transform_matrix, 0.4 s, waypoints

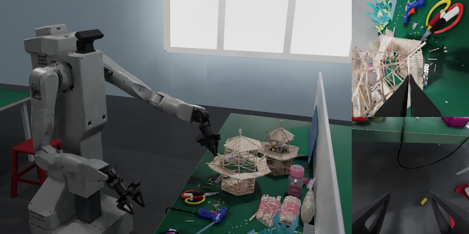R 604 -267 -41, 78 -5 -62, 3 -99 11, 89. L 845 82 158, 56 -32 -76, -82 -9 -57, 3. Base. Camera 1471 -1400 941, -47 81 -34, 87 50 0
right matrix: 0.624 0.031 0.781 0.604 0.107 -0.993 -0.047 -0.267 0.774 0.112 -0.623 -0.041; gripper: 0.089
left matrix: -0.110 -0.818 0.564 0.845 -0.944 -0.090 -0.316 0.082 0.310 -0.567 -0.763 0.158; gripper: 0.003
base: 0.000 0.000 0.000

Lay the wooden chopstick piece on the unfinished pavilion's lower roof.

right matrix: 0.624 0.031 0.781 0.604 0.107 -0.993 -0.046 -0.267 0.774 0.112 -0.623 -0.041
left matrix: -0.114 -0.813 0.571 0.846 -0.944 -0.091 -0.318 0.082 0.311 -0.575 -0.757 0.148; gripper: 0.001
